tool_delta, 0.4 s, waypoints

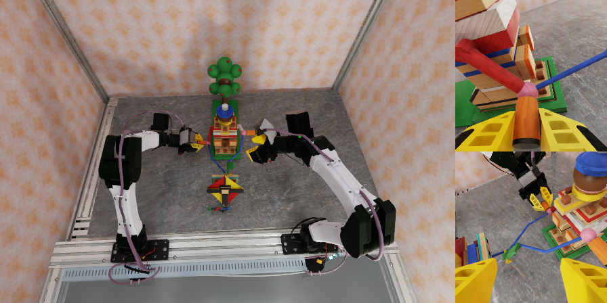R 88 724 462, -82 51 27, 39 15 91, 60. L -112 879 576, 94 33 10, 1 26 -97, 20. Camera 956, 0 85 52, 100 0 0

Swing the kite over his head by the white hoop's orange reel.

R517534471503517431499 L500500500500500500494
